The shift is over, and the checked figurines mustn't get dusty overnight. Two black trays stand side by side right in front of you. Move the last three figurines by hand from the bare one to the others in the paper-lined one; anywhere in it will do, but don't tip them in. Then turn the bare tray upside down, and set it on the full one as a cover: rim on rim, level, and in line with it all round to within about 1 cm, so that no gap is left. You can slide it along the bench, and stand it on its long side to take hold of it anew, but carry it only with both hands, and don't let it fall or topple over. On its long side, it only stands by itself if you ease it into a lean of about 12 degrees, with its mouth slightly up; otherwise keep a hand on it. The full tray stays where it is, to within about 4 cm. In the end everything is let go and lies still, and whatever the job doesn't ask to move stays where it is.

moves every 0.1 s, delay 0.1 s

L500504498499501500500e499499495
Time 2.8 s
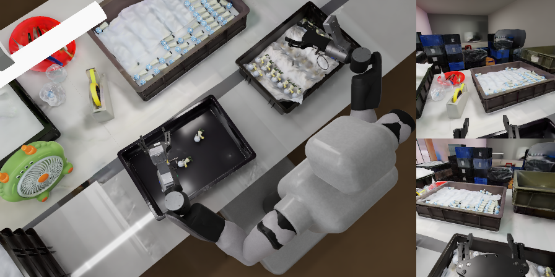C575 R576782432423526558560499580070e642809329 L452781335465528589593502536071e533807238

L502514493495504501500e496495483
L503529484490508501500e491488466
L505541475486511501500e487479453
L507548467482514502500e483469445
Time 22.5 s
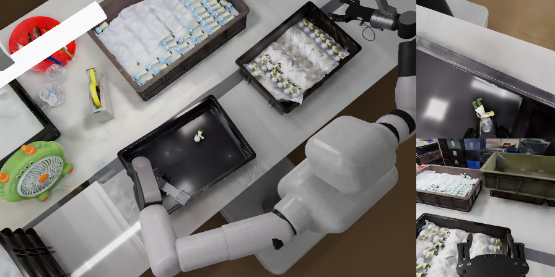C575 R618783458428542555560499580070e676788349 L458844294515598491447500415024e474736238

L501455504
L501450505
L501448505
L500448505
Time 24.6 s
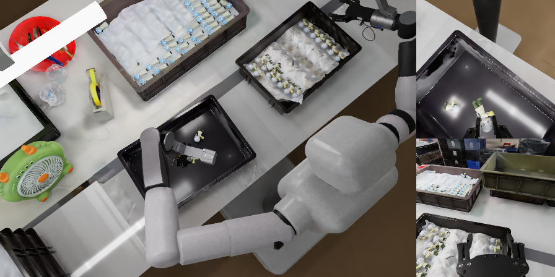C575 R618783458428542555560499580070e676788349 L484816320531595500474508404023e474724246

L526501525500492496490
L526501524501493496490
L526501525501493496490
L527500525500493496490
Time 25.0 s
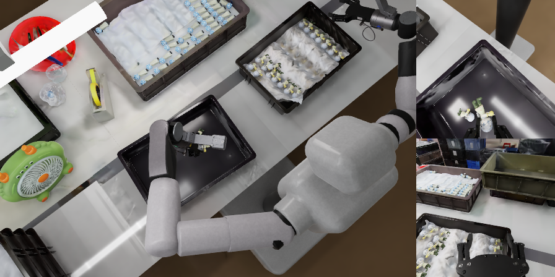C575 R618783458428542555560499580070e676788349 L495816332537593506489511401023e473724253

L526500525500493496490
L526501525501493496490
L527501525501492496490
L527501524501493496490
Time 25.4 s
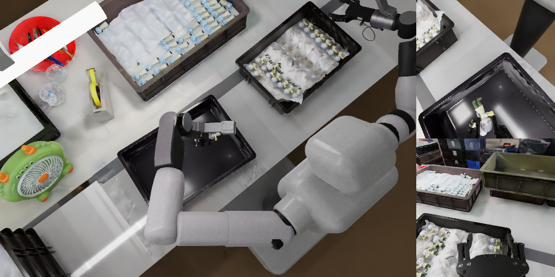C575 R618783458428542555560499580070e676788349 L504816341540591511500512401023e473724259

L527500524501493496490
L527500525500492496490
L527500524500493496490
L527501525501493496490e500515516
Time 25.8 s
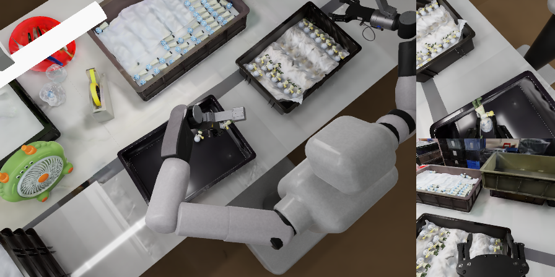C575 R618783458428542555560499580070e676788349 L515815351544588517513513402023e474726265

L526501526501492496490e500517515
L527501525501493495490
L527500525501493495490
L527500526501492496490
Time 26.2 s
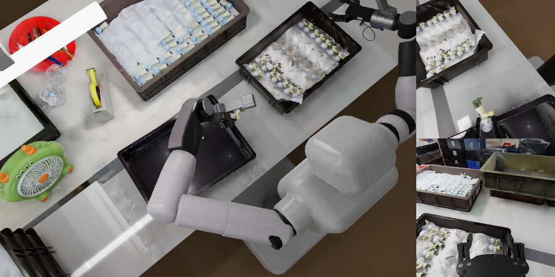C575 R618783458428542555560499580070e676788349 L525815361547585523525513404023e474730272

L526500525501492496490
L527501525501493496490e505517518
L527501526500492496490e505520518
L528500525500492495490
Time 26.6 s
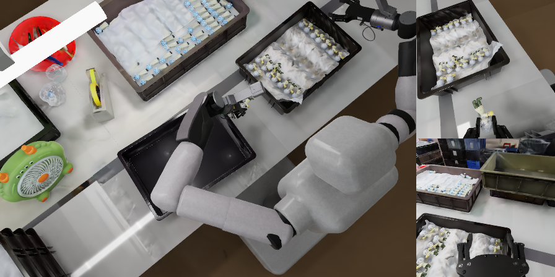C575 R618783458428542555560499580070e676788349 L535815372548582530537512408023e476735279

L527500525501493495490
L527500525501492495490
L527500525501492496490
L528500525501493496490
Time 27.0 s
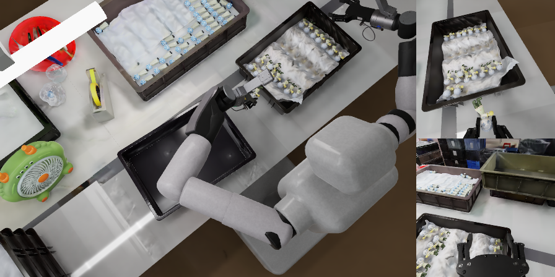C575 R618783458428542555560499580070e676788349 L545815382549579537549511413023e479741287

L528500526501492495490e513524518
L527501525501492495490e513526517
L528501524501492495490
L528500525500492495490
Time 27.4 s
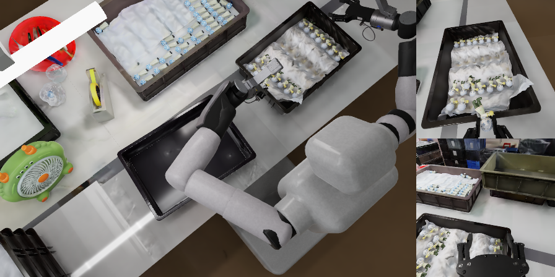C575 R618783458428542555560499580070e676788349 L555815393549575544559509420023e484749294

L528500525500493495490
L527503525501492495490
L527507525501492495490e523528516
L527509523500492496490e525528515
